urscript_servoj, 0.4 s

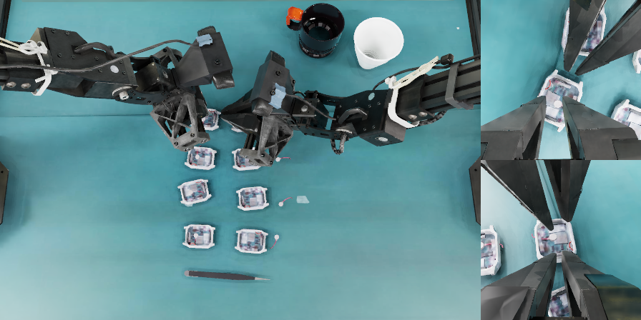R joints -16 24 36 0 -30 1, 135 17 40, 24 83 -50, 96 -27 0, 0. L joints 18 12 31 0 20 0, 143 57 49, 15 -43 -89, -95 -31 -1, 11. Camera -161 -9 783, 28 1 -96, 0 -100 -1
servoj([-0.2726, 0.4204, 0.6332, 0.0004, -0.5299, 0.0090]) # right
rq_move(255) # right
servoj([0.3162, 0.2157, 0.5347, 0.0029, 0.3428, 0.0039]) # left
rq_move(211) # left

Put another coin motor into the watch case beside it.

servoj([-0.3060, 0.1381, 0.6799, 0.0082, 0.2316, 0.0034]) # right
servoj([0.2767, 0.3236, 0.7866, 0.0030, -0.5821, 0.0070]) # left
rq_move(215) # left
